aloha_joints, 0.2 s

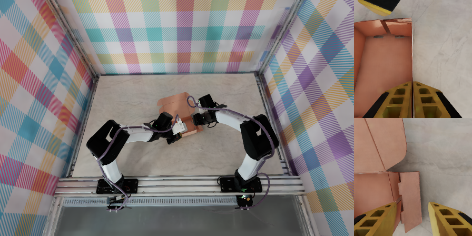R joints 26 99 60 -25 -3 11, 348 -126 53, 35 23 -91, 29 -95 -13, 42. L joints -42 101 47 3 20 23, 265 -9 36, 20 -64 -74, -95 -30 1, 1. Camera -162 0 963, 50 0 -86, -1 -100 -1
[-0.732, 1.771, 0.819, 0.055, 0.349, 0.406, 0.01, 0.454, 1.735, 1.039, -0.437, -0.058, 0.196, 0.45]

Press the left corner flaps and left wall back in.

[-0.732, 1.771, 0.819, 0.055, 0.349, 0.406, 0.00, 0.446, 1.737, 1.030, -0.422, -0.066, 0.187, 0.45]
